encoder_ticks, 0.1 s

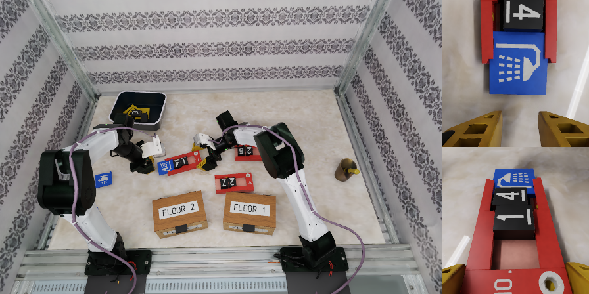R joints 29 142 98 -20 -62 -60, 374 73 16, -25 87 -43, 96 27 0, 70. L joints -2 101 65 -47 22 71, 328 234 52, 10 -36 -93, -96 -28 0, 24. Camera -167 -41 893, 56 2 -83, -1 -100 -3
2383,3658,3158,1819,1347,1361,70,2020,3192,2786,1511,2299,2858,24

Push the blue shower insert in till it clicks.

2384,3656,3154,1824,1350,1367,59,2032,3197,2771,1526,2296,2867,24
